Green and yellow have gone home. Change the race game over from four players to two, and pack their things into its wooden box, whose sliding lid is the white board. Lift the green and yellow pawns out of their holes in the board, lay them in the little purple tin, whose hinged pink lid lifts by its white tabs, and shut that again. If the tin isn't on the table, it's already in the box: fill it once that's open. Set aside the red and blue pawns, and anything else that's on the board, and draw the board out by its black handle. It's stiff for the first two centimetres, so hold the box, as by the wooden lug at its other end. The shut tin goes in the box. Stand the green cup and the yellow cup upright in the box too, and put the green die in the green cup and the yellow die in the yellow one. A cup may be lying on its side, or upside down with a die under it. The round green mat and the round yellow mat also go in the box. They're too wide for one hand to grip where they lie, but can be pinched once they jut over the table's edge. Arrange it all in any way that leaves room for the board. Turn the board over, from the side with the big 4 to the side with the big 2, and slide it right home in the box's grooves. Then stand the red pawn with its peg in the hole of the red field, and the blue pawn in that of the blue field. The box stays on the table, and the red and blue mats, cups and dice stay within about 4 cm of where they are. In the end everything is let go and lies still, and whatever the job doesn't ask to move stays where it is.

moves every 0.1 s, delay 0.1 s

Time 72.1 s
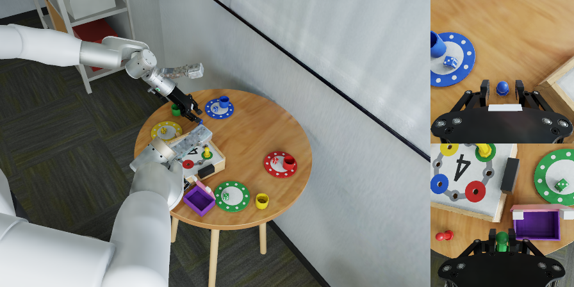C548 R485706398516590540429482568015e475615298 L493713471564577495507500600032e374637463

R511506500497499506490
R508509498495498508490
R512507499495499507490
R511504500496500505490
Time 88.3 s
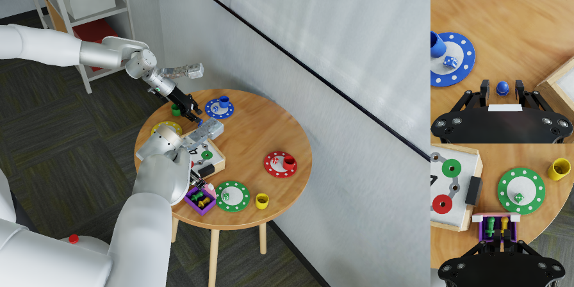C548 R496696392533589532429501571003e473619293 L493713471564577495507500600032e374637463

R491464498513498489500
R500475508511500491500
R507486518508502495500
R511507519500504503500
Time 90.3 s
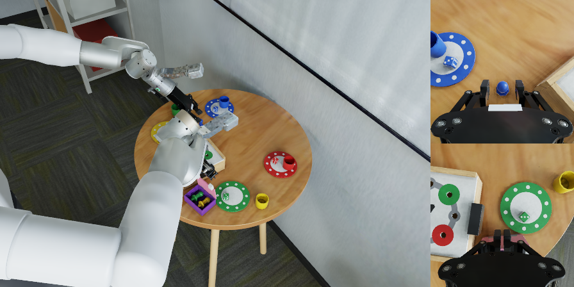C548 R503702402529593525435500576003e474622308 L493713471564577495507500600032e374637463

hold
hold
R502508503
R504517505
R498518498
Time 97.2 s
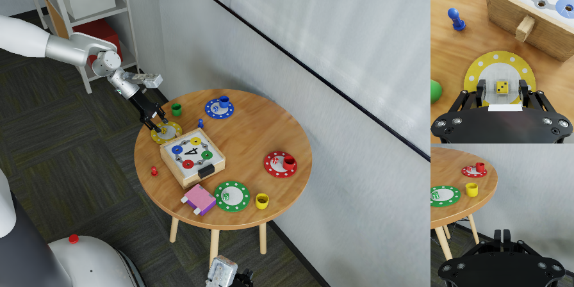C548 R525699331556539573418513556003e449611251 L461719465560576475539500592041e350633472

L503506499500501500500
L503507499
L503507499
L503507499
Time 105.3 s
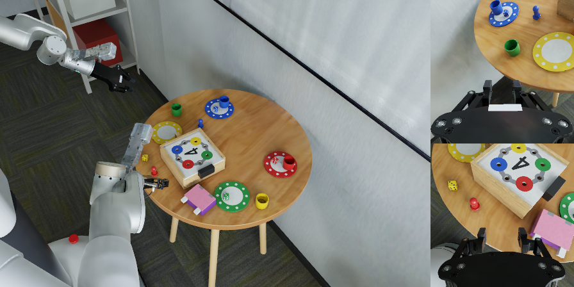C548 R465702398524577559404508528042e467628283 L436694488574564521504465594026e316612473

R495505521498498501500
R493510527497498502500e501515530
R489510534497497502500e500517536
R493507520498498501500
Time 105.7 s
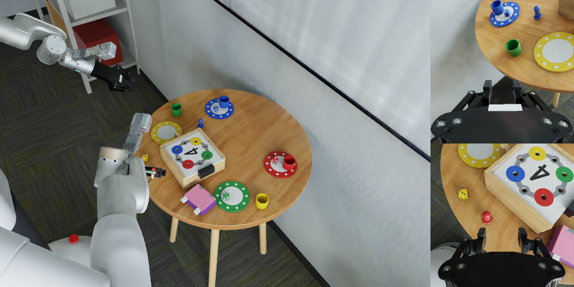C548 R462705408520580557403507525042e468633294 L436693488574564521504465594026e316612473

R493506520498498501500
R491510526497498502500
R488510533497497503500
R494506520498498501500
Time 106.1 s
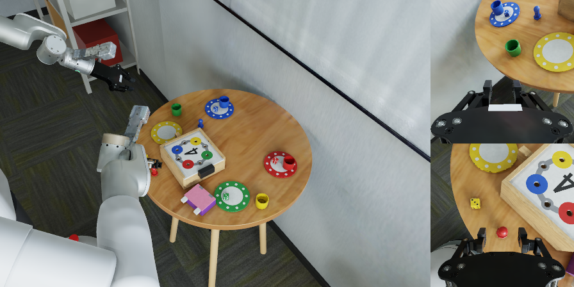C548 R457709418515583554402504521042e468637306 L436693488574564521504465594026e316612473

R496505519498498501500
R495507521497498502500
R493506522498498501500
R495506517498498501500
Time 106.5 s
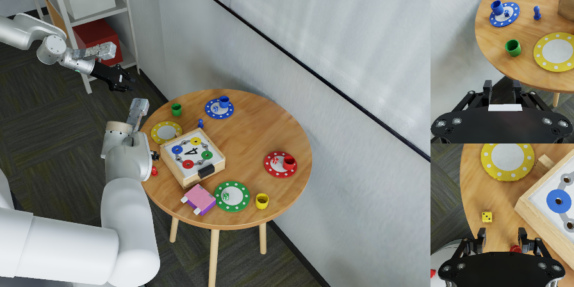C548 R454712426511585552402502518042e467638316 L436693488574564521504465594026e316612473

R496505513
R500502507
R499502505499499500500
R499503506
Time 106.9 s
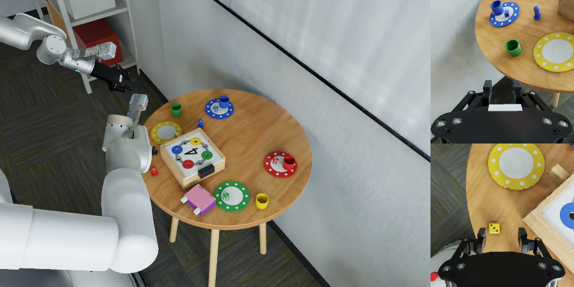C548 R452713431509586551401501516042e466639322 L436693488574564521504465594026e316612473

R499503507
R499503506499499500500
R499503506
R500502506499499500500
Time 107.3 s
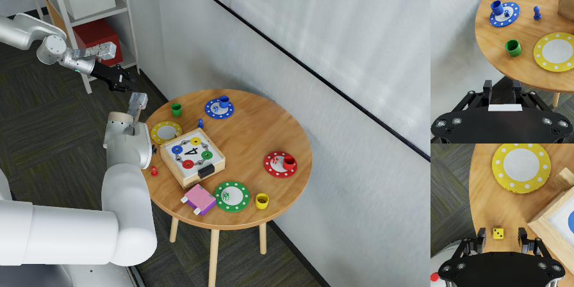C548 R451715434508586550401500515042e465639325 L436693488574564521504465594026e316612473

R499502505
R501501502e497504502
hold
hold
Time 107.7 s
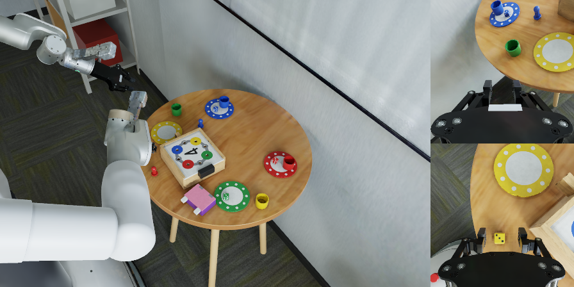C548 R451715436507586550401501514042e464639327 L436693488574564521504465594026e316612473

hold
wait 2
R498504495
R493507490
R494512494
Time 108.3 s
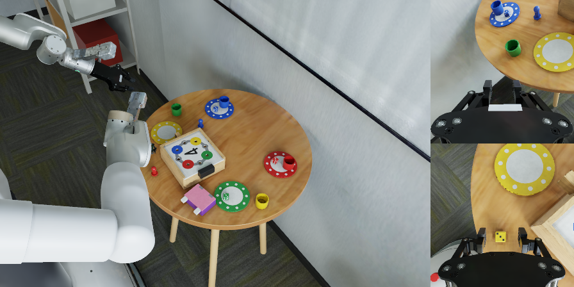C548 R450716435508586550401500514042e464640326 L436693488574564521503465594026e316612473

R497514499
R500512501
R499509501
R499508501
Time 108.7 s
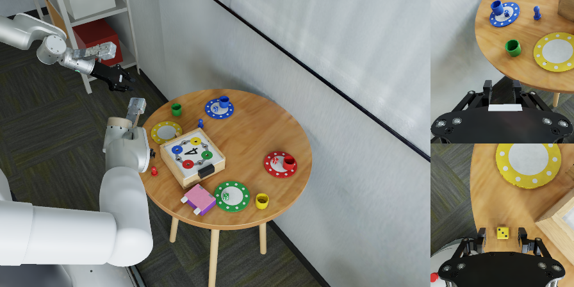C548 R450720434508586550401500514042e463642326 L436693488574564521503465594026e316612473

R499508502
R499508502
R499508502
R499506501
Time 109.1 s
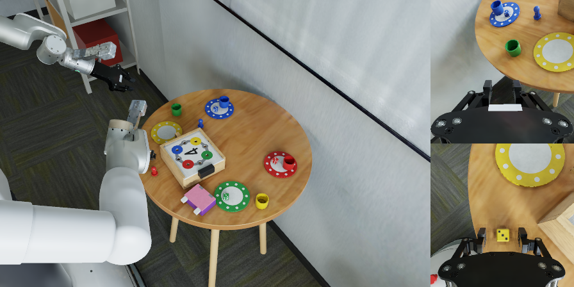C548 R450723435508586550401500514042e462643327 L436693488574564521503465594026e316612473

R499503500500500501468
R499501500500500501468
R500501500500500500479
R500501500500500500495
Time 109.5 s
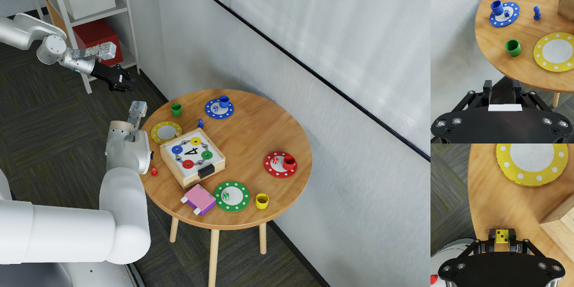C548 R449724435507587550401500514015e462643327 L436693488574564521503465594026e316612473

R500501500500500500495
R499500500500500500495
R499500500500500500504
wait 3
R500490499
R500479499
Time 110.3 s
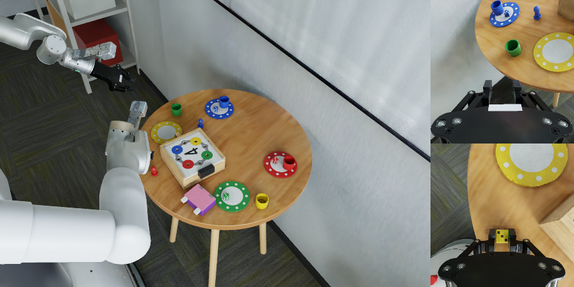C548 R449724435507587549401500514015e462642327 L436693488574564521503465594026e316612473

R516466496500503500500
R531459491500506499500
R543461486500508499500
R545466484501508499500
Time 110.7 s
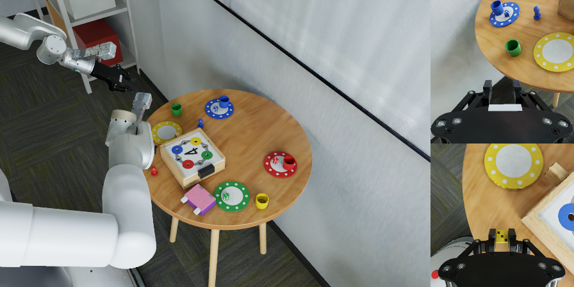C548 R455712431509588548402499519015e465639323 L436693488574564521503465594026e316612473

R544478484501507499500
R539488485500506500500
R537493486500505500500
R524494492500504499500
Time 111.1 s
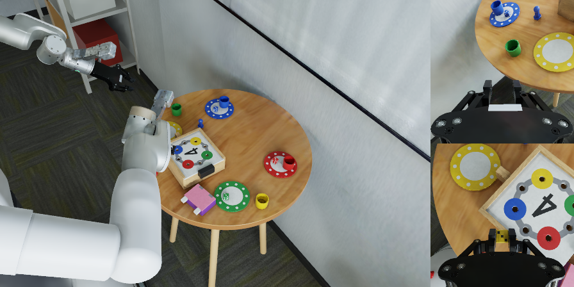C548 R471705425513587547404499528015e469635315 L436693488574564521503465594026e316612473

R525496491500504499500
R529497489500504500500
R540497484500505499500
R526497491501503499500
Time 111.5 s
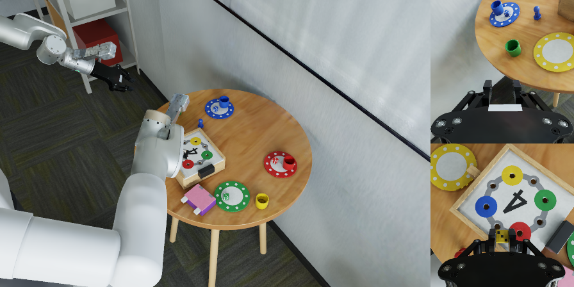C548 R481705420515588546406499533015e470632311 L436693488574564521503465594026e316612473

R525497491500504499500
R529497488500504500500e505489493
R539497484500506499500e505487491
R527497489500504499500
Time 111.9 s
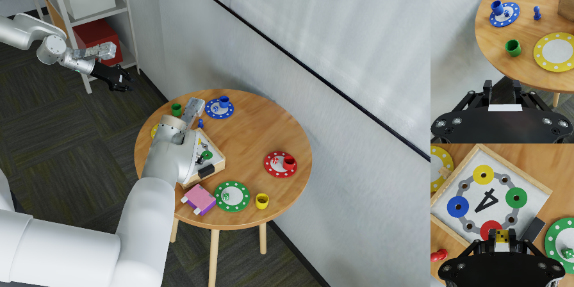C548 R491705416518588545407500538015e471630308 L436693488574564521503465594026e316612473

R524498491500503500500
R530498488500504500500
R539497483500506499500
R525497490500503499500
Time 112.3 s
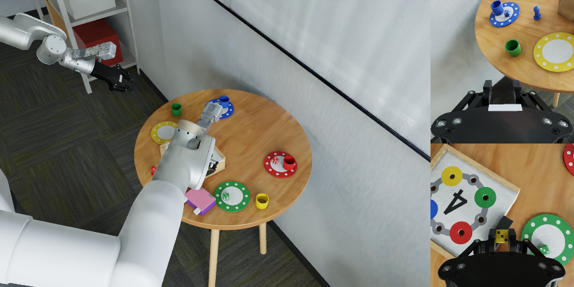C548 R502705411520588544409499542015e472627306 L436693488574564521503465594026e316612473

R524497490500503499500
R530498488501504499500
R538498484501506499500
R524498489500504500500
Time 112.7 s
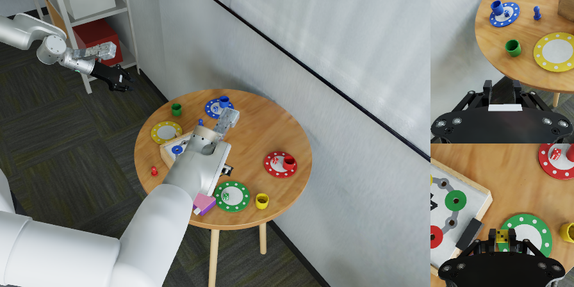C548 R512705406522587543412500547015e473626305 L436693488574564521503465594026e316612473

R524498490500504499500
R530500488500504499500
R537502485500505499500
R523500491500504499500
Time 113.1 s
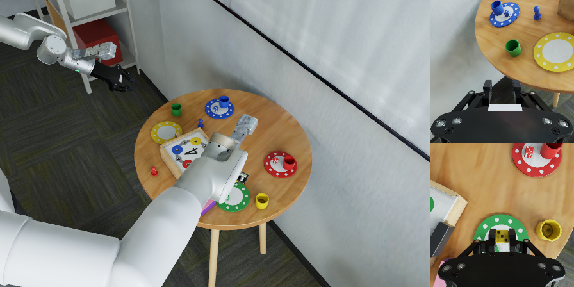C548 R523705401525587542414500552015e473625305 L436693488574564521503465594026e316612473

R520502492500504500500
R522505492501504500500
R525506490501505499500
R519505492500504500500
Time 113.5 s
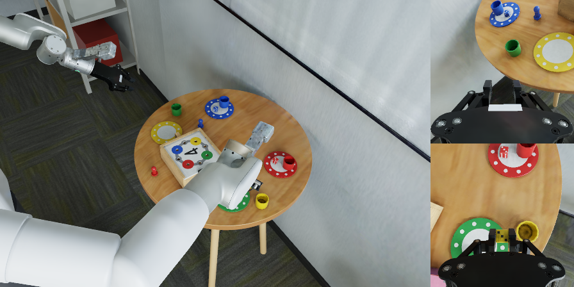C548 R532707397528587541418500557015e473624306 L436693488574564521503465594026e316612473

R514505494
R511504496500502499500
R510502497
R508502497501502500500
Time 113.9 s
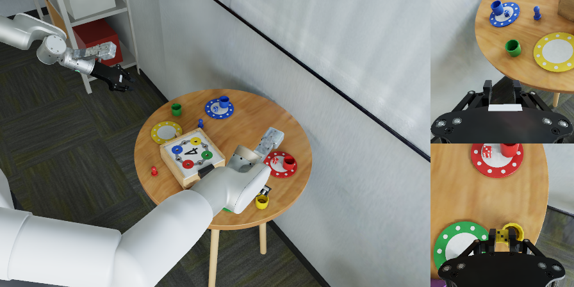C548 R538709395530587539420500560015e473625308 L436693488574564521503465594026e316612473

R507503497
R507503498
R507503498500501500500
R506502497
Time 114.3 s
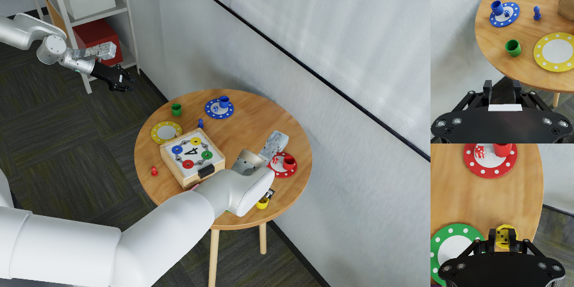C548 R540711394530587540421500561015e473625309 L436693488574564521503465594026e316612473

R503500499
hold
hold
hold
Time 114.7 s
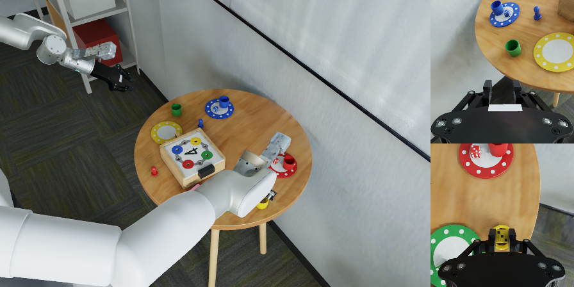C548 R541711393530587539421500562015e473626310 L436693488574564521503465594026e316612473

hold
R501503500
R501507500
R500509500
R499507500
R500506500
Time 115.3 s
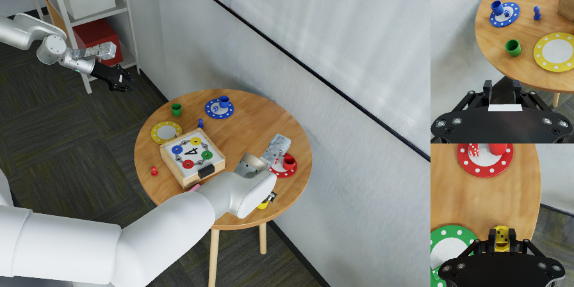C548 R542713394531587539421500562015e473626311 L436693488574564521503465594026e316612473

R500507499
R499508499
R499505499500501500514
R499502500500501500512
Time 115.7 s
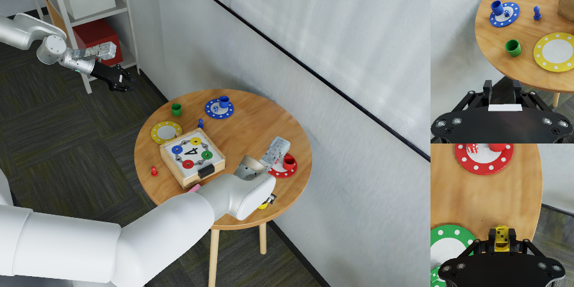C548 R542716393531587539421500562017e472627312 L436693488574564521503465594026e316612473

R500500501500500500508
hold
hold
hold
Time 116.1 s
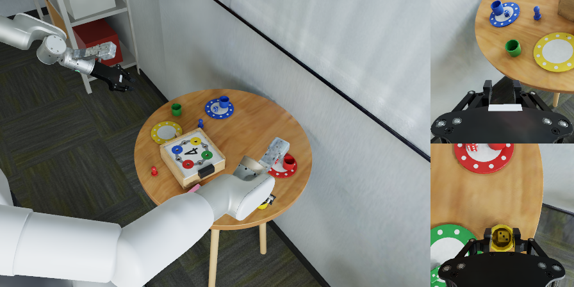C548 R541716393531587539421500562026e472627312 L436693488574564521503465594026e317612473

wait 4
R497488498499499500500 L502502498499506504500
R495477496499497500500 L504502496498511507500
R494479499497491500540 L515504492498513507511
R492489502494485500540 L524508484497514507511
R494496503495490499530 L517505488498508504508
